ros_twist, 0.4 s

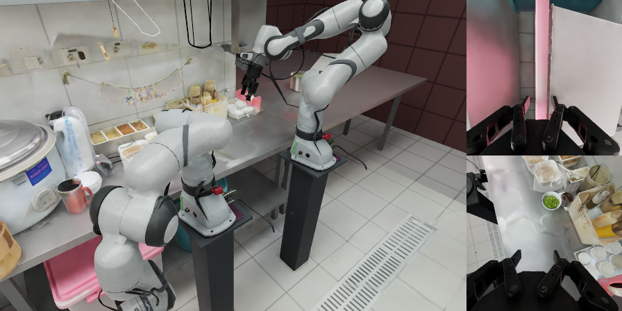R 346 -203 722, 11 32 -94, 94 -34 0, 77. L 104 654 259, 99 1 -14, -14 -2 -99, 57. Camera -692 685 1264, 66 -51 -55, -62 -79 0

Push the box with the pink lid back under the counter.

right_twist: {linear: {x: 0.000, y: 0.000, z: 0.000}, angular: {x: 0.00, y: 0.00, z: 0.00}}
right_gripper: {position: 0.076}
left_twist: {linear: {x: 0.054, y: 0.002, z: 0.000}, angular: {x: 0.00, y: 0.00, z: 0.00}}
left_gripper: {position: 0.056}
